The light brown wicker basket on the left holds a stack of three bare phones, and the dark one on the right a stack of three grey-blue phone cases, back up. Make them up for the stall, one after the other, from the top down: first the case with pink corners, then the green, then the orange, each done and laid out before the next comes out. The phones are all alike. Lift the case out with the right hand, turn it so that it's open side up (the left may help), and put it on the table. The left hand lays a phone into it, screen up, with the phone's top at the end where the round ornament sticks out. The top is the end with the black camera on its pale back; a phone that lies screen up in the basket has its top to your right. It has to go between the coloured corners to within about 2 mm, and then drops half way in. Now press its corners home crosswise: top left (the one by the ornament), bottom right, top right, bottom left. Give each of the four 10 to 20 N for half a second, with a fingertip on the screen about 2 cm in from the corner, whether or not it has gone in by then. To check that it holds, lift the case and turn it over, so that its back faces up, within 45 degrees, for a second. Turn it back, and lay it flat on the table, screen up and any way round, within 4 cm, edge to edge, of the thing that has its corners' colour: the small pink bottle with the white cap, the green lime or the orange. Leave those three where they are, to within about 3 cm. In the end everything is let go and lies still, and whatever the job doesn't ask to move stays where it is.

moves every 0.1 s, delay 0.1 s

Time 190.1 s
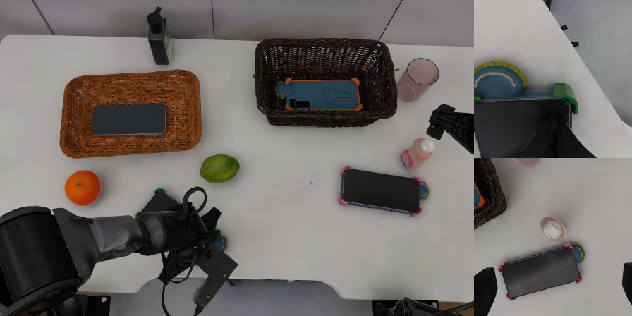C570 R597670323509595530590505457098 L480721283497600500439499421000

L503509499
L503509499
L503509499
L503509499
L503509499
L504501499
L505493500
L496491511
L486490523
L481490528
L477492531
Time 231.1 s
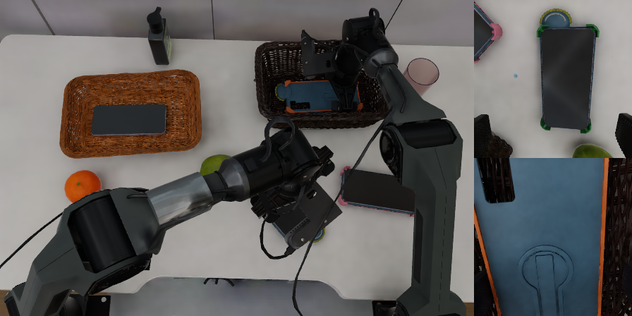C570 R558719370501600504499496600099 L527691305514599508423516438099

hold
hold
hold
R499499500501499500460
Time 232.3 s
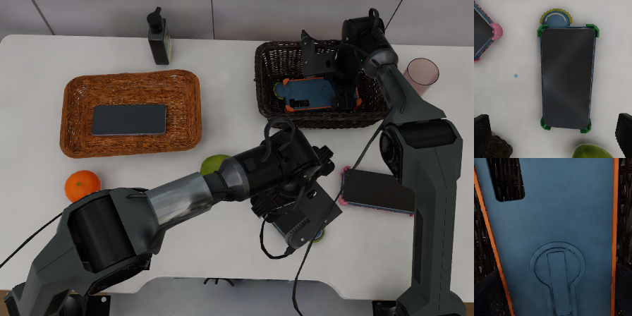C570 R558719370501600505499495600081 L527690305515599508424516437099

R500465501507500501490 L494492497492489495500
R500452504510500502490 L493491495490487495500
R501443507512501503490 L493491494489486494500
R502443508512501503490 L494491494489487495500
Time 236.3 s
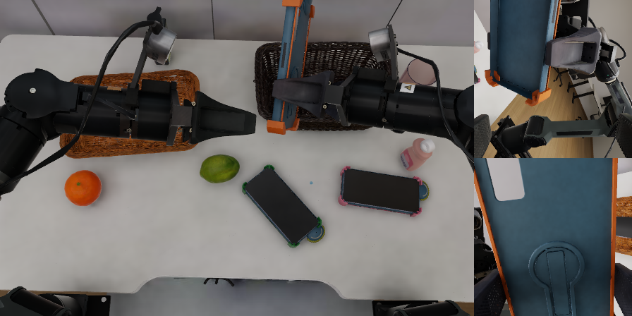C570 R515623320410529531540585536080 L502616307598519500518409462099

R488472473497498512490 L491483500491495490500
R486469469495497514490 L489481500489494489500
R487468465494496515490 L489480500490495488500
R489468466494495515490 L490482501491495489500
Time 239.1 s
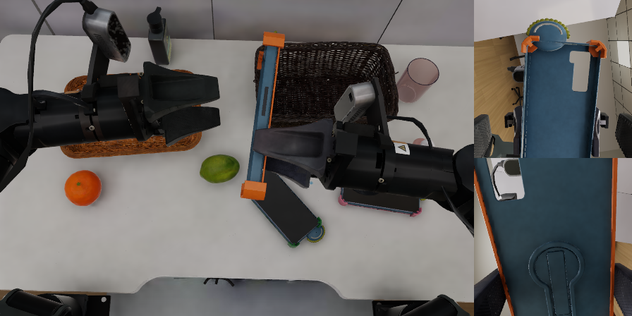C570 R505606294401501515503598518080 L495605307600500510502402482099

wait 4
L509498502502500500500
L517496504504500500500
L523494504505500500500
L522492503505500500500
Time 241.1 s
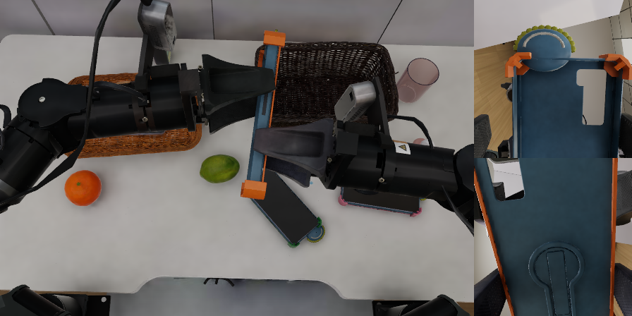C570 R505606295401501515504598518080 L509605310599501511504403476099

L502495497502501499460
L502495497502501499460
L501498497502501500460
L501501498501501501460
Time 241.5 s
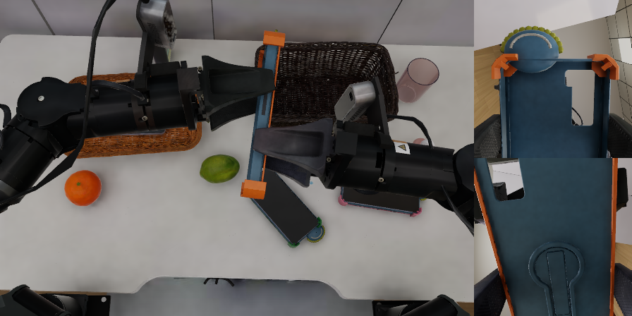C570 R505607295401501516504598518080 L509603310599499511502403474080

L501501498501501501460
L501501499501500501460
hold
hold
L501501498
L501501498
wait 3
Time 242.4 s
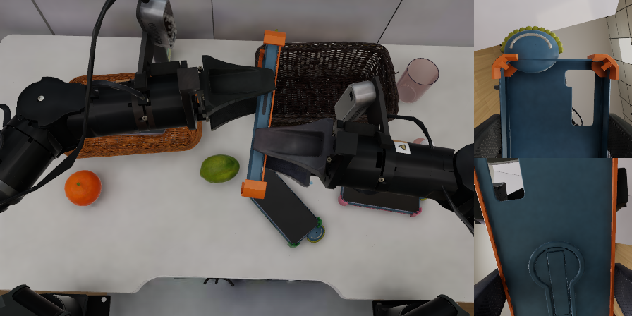C570 R505607295401501516504598519080 L509603310599499511502403474080

hold
R500500499499500500520
R500500499499500500520
R501500500499500500516
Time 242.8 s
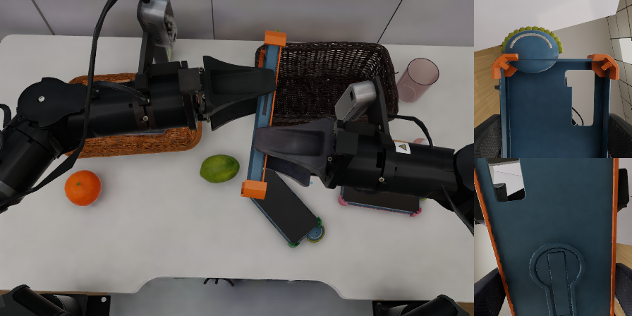C570 R505606295401500516503598518097 L510604308599501510504404472080

L497498503
L497497504498499498490
L497497504498499498490
L498497503
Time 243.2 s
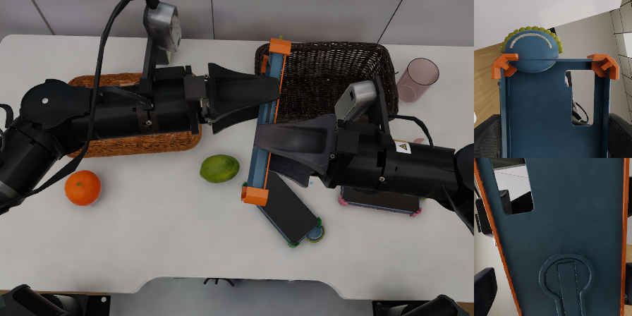C570 R505606295401500516503598518099 L510604309599501510504404472080

R505502499 L498497502
R509503499
R517508504500502497500 L496501500
R523514509499504494500 L492503499500501501490
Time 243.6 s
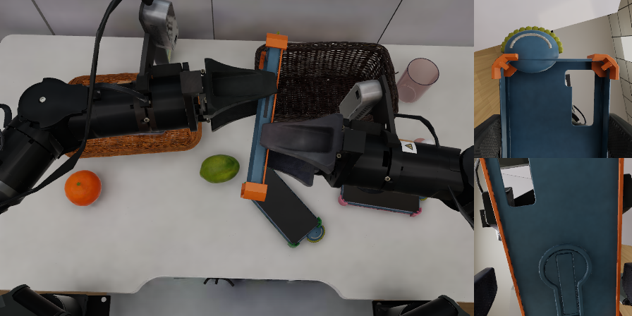C570 R508605295401500517503598519099 L509604310599500511503404473080

R525523517498507491500 L491511498502501504490
R525530523497509488500 L491517497505502506490
R520528521497508489500 L493517496506502507490
R519529522496509489500 L496524497509502509490
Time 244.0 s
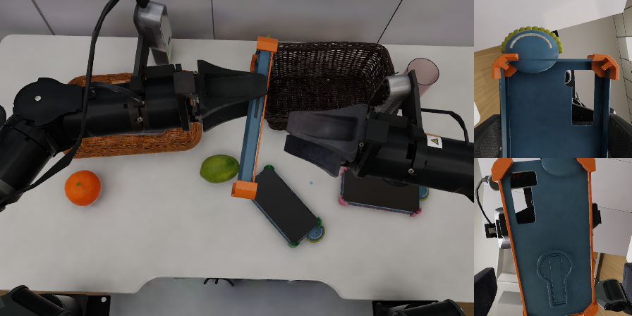C570 R517611302404510527515597517099 L506608311599505511507404473080

R520531525495509488500 L500530498511502512490
R520530526495510489500 L501532499511503513490
R522531527495510488500 L502536499512504514490
R525532528495511488500 L503540501512504514490
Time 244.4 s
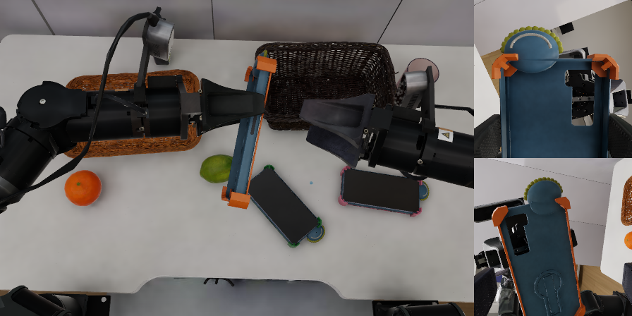C570 R523618308409521536527596512099 L506617311598515510518409463080

R526530528495511488500 L504540500511504514490
R528530527494511488500 L504541499512505515490
R530531527494512488500 L503542500512505515490
R528529524495511489500 L502538500512505514490
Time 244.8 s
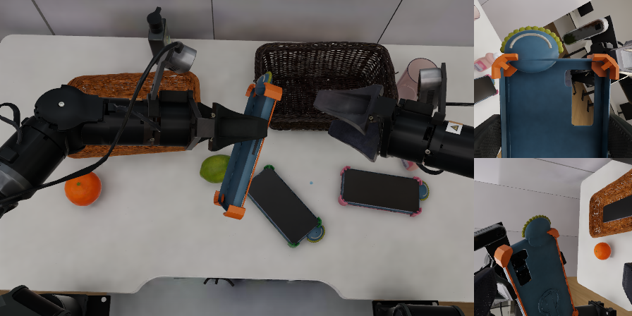C570 R532627315417534544540592503099 L507630310596528506527417451080

R526531521495509487500 L501541500512506514490
R525535518494507485500 L500543499514507516490
R520529514494505487500 L500536499512506513490
R516532510494502485500 L498537498512507513490
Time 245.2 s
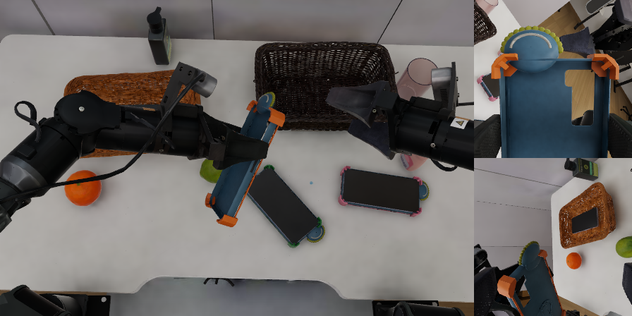C570 R539635319426548547552585495099 L507643309591541503535428439080

R513535506494500483500 L497540497513509514490
R510529505495500486500 L498533497511508512490
R509531503495498484500 L497535496512509513490
R510533502495496482500 L495539496513511514490
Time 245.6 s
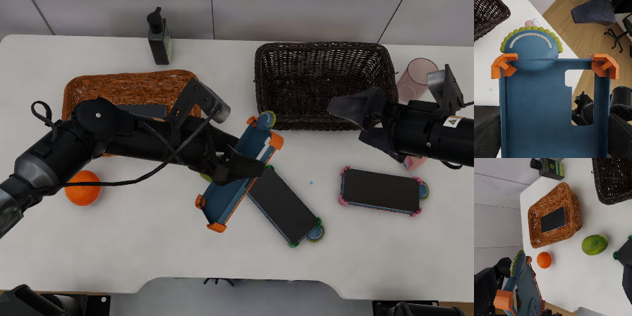C570 R542644319434561543565576492099 L506653308586552500537440429080

R508527503496497485500 L496531497510509511490
R510528503497497484500 L494533496511510512490
R512530504497496481500 L493536494513512513490
R515533504497495478500 L490542492514515515490
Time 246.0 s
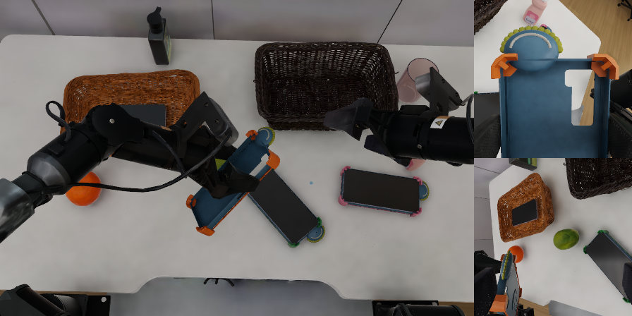C570 R544652319444574537578562492099 L504664306579562497534452419080

R518533505498495476500 L489544492515517516490
R520530507499495476500 L487543492514518515490
R520527509500494476500 L487541492514519515490
R520523512501494476500 L486540491514520514490
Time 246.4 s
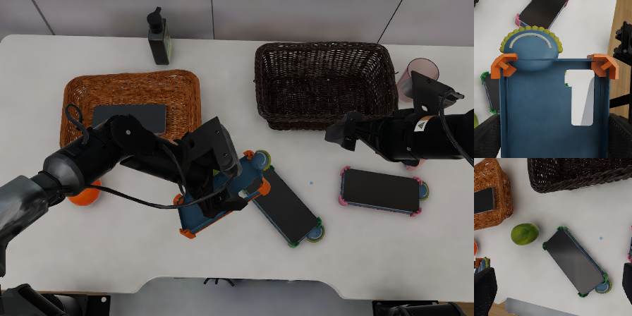C570 R549662319463588531592540497099 L500677303567574492524469408080

R520521513503494476500 L485538491514521514490
R518517513504494478500 L484537491513521513490
R516514513504494481500 L483536491512521513490
R512510512503496486500 L483534491512522512490
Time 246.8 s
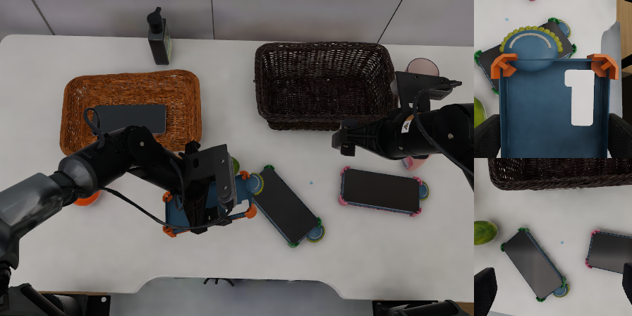C570 R555667321482594530598517505099 L495689300555583488505483402080

R508507510502497490500 L482533491511523512490
R505505508502499494500 L482531491511523511490
R502504507501499496500 L481530491510524511490
R501503506 L481529491510524510490
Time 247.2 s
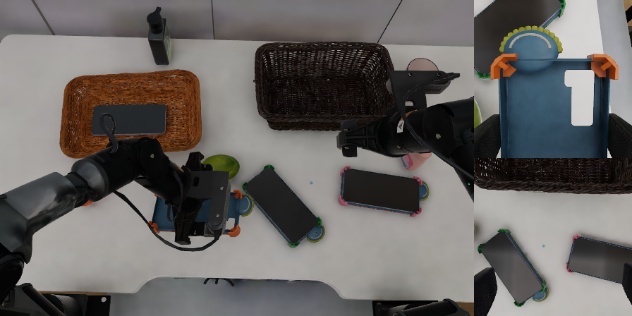C570 R557668322489594531599509508099 L489699296542590485483492402080

R500503505 L480528491509525510490
R500503504 L480527491509525510490
R500504503 L480526491508525509490
R500503503 L483528493507522508490
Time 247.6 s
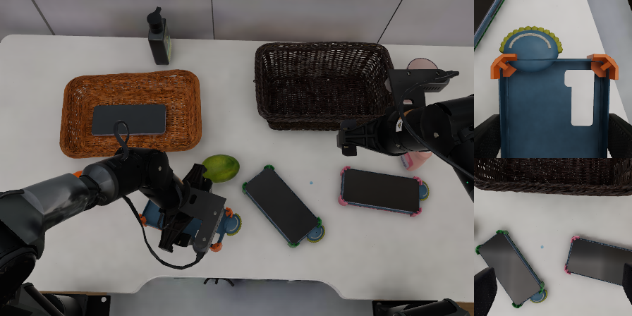C570 R557668323490595531599508508099 L483707293529594484459497409080

R500502503 L487529496506519506490
L491523498504514504490
L494521499503510503490
L496519500503507502490
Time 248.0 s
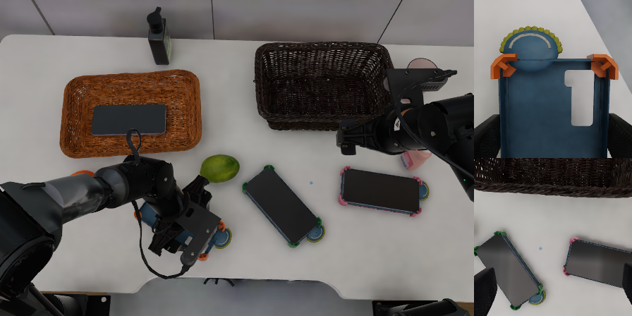C570 R557669323490595531599508508099 L480715292522596483446498416080

L497518500502505502490
L499515500502504501490
L500512500502503501490
L500509499502503500490
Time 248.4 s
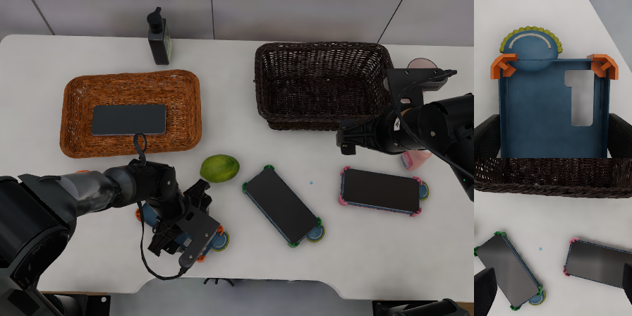C570 R557669323490595531599508508099 L479720292521596483443498418080

L499509499
L499509499
L499510499
L499509500
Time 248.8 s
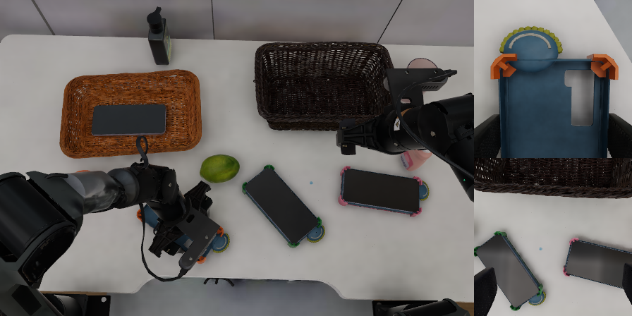C570 R557669323490595531599508508099 L479722292521596484442499418080

L499506500
L499503500
L499502499
L498502499
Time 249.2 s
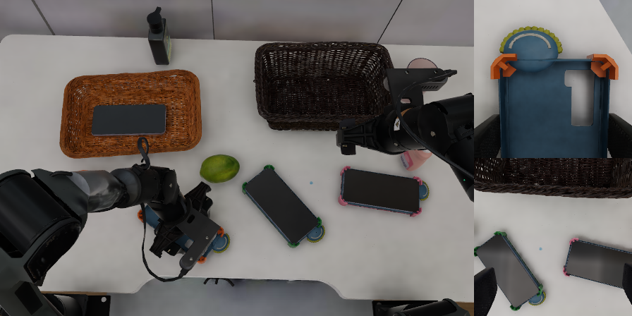C570 R557669323490595531599508508099 L480723292521596484442499418080

L499502499
L499502499
L499502499
hold
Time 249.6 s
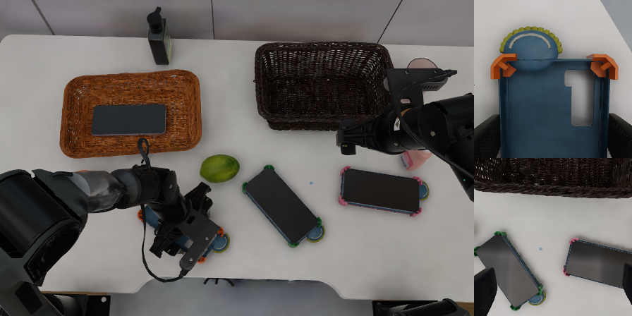C570 R557669323490595531599508508099 L479723292521597485442500419080

hold
hold
L499501500500500501514
L499500499499500501514
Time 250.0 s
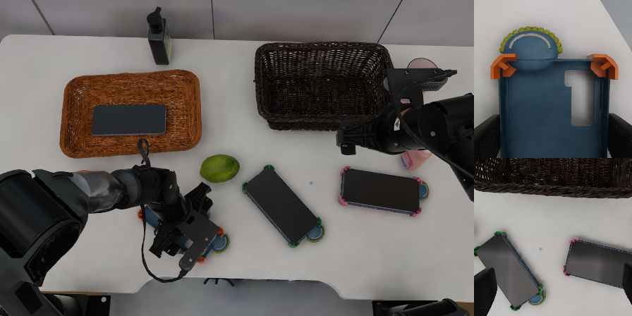C570 R557669323490595531599508508099 L479723292521597485441500419080

L500500499499500501511
hold
L501498501
L501498501
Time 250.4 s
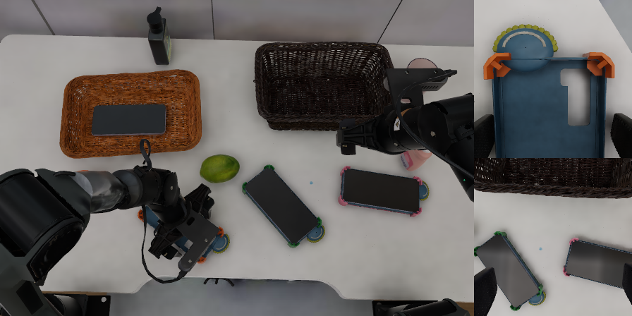C570 R557669323490595531599508508099 L479724292519597484441499419091

L501498501
L502492501
L502486501
L501474505500499499500
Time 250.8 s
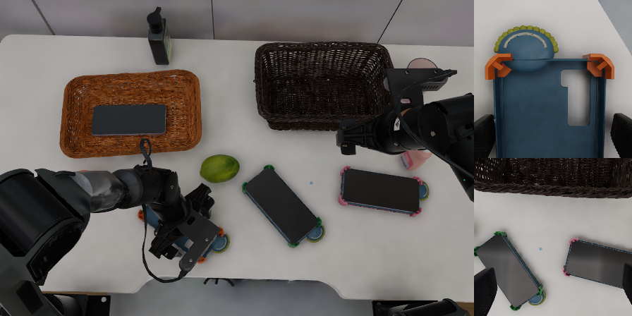C570 R557669323490595531599508508099 L479723292519597483441498419091

L501464509501498499500
L497460521501495499500
L493460533502492500500
L489469540502490500500
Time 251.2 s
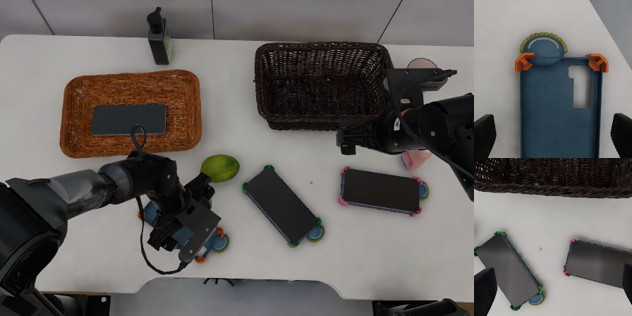C570 R557669323490595531599508508099 L479711298521597485444499417091

L488477542502489500500
L487483542502489499500
L491490528502493500500
L488492526501493500500
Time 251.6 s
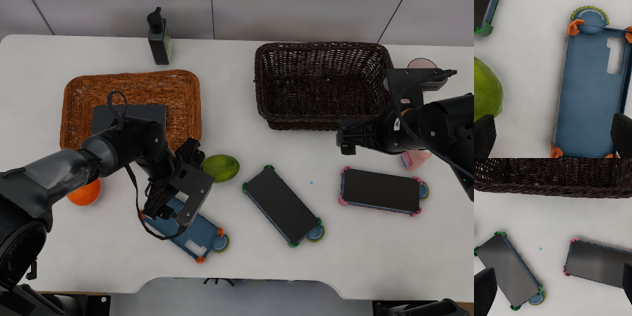C570 R557669323490595531599508508099 L476704311523597491454502411091

L485491529501492501500
L482489537501490500500
L486492528501492500500
L483492526501492501500
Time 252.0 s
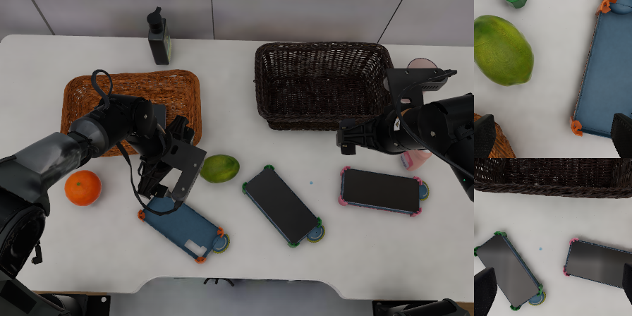C570 R557669323490595531599508508099 L472701321523597494463503407091

L480491528501492501500
L476489533501490501500
L482492525501493501500
L480492523501493501500
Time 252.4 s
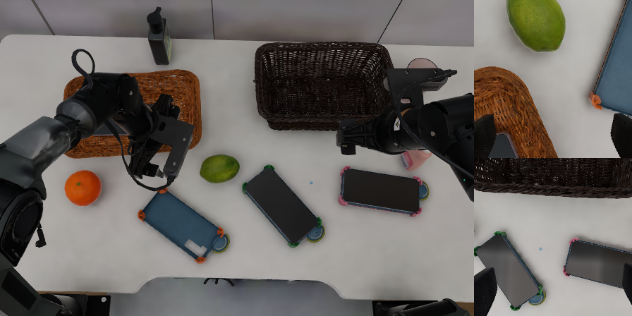C570 R557669323490595531599508508099 L466698331523597498471504404091

L476492525501492501500
L471489529502490501500
L478492522502492501500
L476492520501492501500
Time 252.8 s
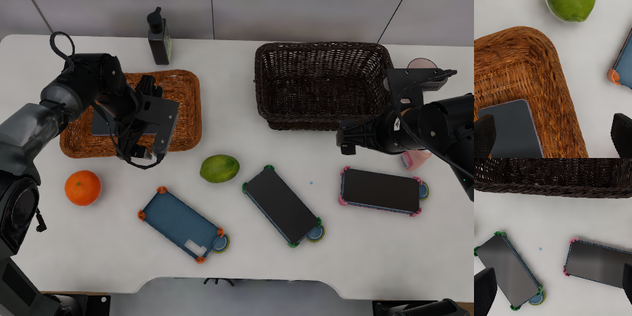C570 R557669323490595531599508508099 L459696339522598502480506402091

L473491522501492501500
L469490524501491501500
L475492519501493501500
L478493515501494501500
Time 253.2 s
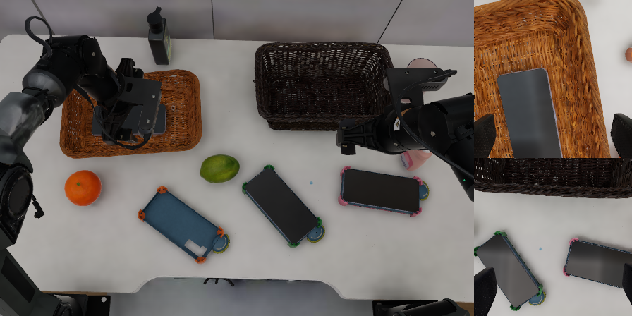C570 R557669323490595531599508508099 L451693346520598504489507401091

L480494512501494501500
L482494511501494501500
L483495510501495501500
L486496509501496501500
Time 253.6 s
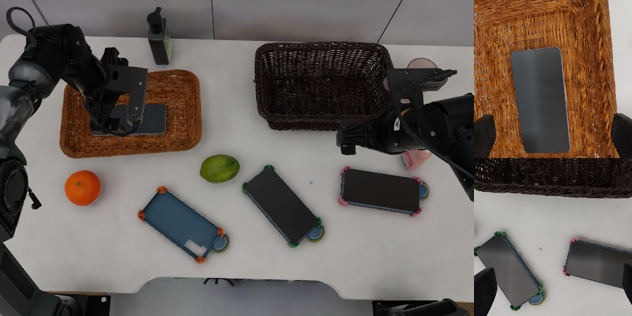C570 R557669323490595531599508508099 L446691350519598506494508400091

L489497508500497500500
L492498505
L493498504
L492497504501498500500
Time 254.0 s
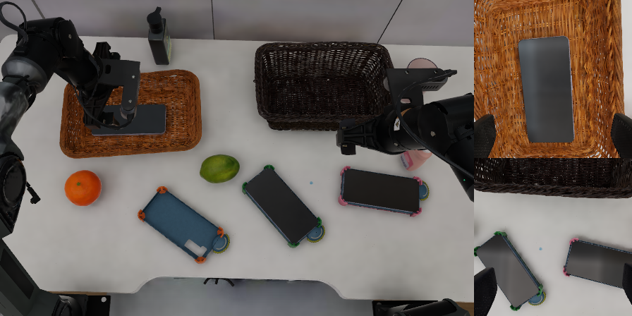C570 R557669323490595531599508508099 L443691352518598507496507400091

L491497506
L491497506501497500500
L493497505
L496498503
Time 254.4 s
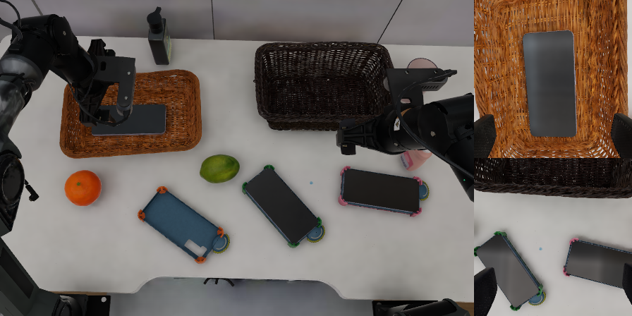C570 R557669323490595531599508508099 L441690353518598508498508400091

L497499502
L498500501
L498500501
L498499501
L498500501
hold
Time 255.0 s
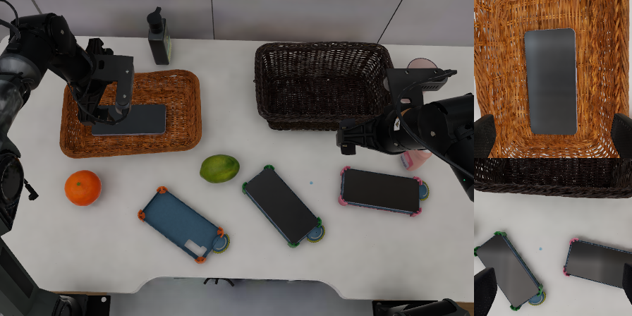C570 R557669323490595531599508508099 L441690353518598508499508400091

hold
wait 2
L503508503499500500500
L506517505497500500500
L510528507495499501500
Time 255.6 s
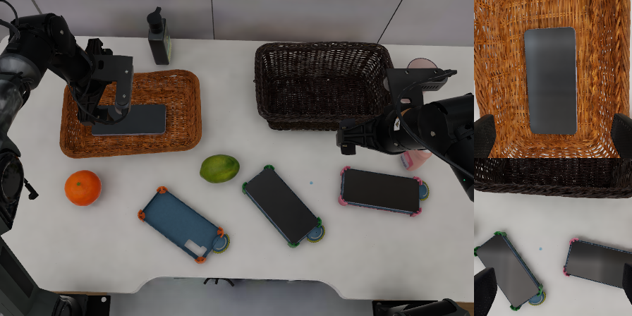C570 R557669323490595531599508508099 L441692354518598506499506400091

L514536508494498501500
L517539508494498501500
L516538508495499501500
L513534507497499500500
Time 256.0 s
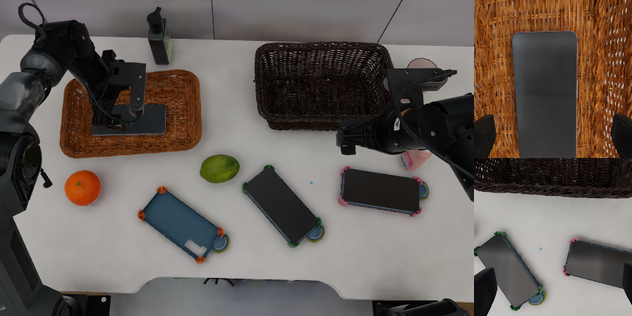C570 R557669323490595531599508508099 L445705354516599497502496400091

L511528506498500500500
L509522505
L509517505500500500500
L509512504
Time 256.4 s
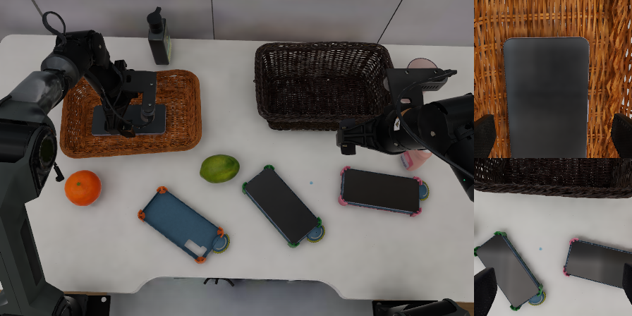C570 R557669323490595531599508508099 L446714355515599494502494400091

L508510504
L507509503
L506509503
L506509503501499500500
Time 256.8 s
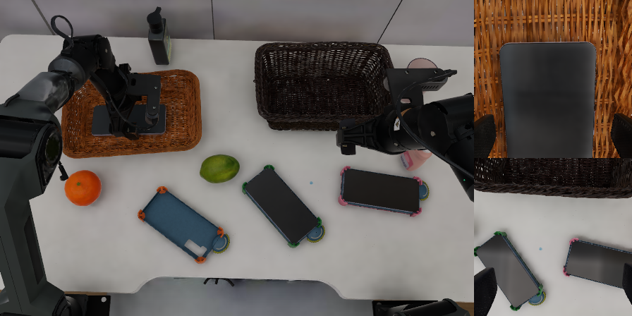C570 R557669323490595531599508508099 L447717356515599494502493400091

L507509501
L507509501
L506506501
L505504500
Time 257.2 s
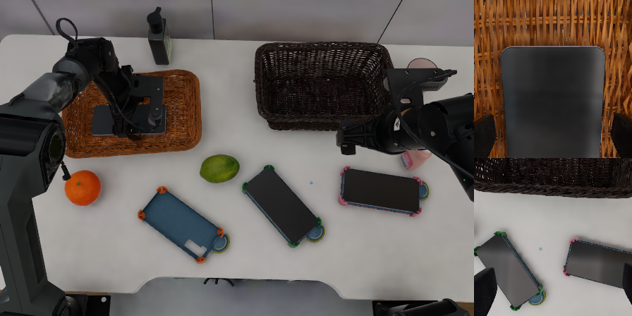C570 R557669323490595531599508508099 L448719356515599494503494400091

L504503500
L504502500
L504502499
L504502499
L504501499
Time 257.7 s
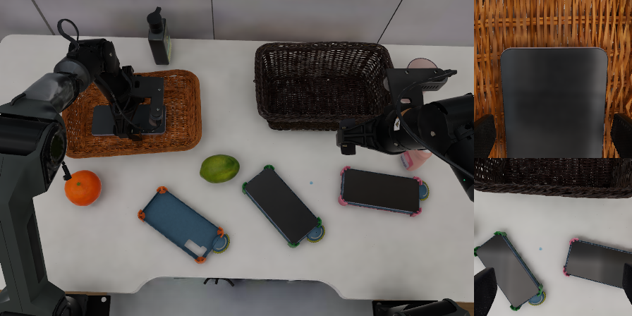C570 R557669323490595531599508508099 L449719356515599494503494400091

L503501500
hold
hold
hold
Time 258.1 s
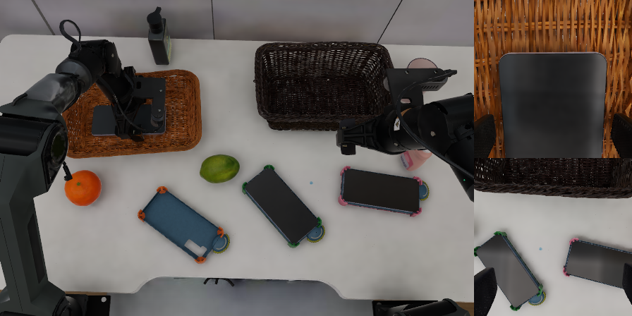C570 R557669323490595531599508508099 L449720356515599495503494400091

hold
L500500499499500500460
L500500499499500500460
L500500500500500500460
L500499501500500500460
